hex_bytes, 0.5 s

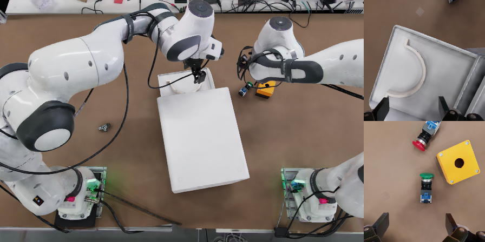R 293 907 515, -4 100 0, 72 3 -69, 84. L 25 803 472, -5 100 2, 53 4 -85, 72. Camera 1056, -2 95 32, 100 2 0

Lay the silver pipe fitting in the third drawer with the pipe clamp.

80180569280C8018010004C873767780D7D085D26D
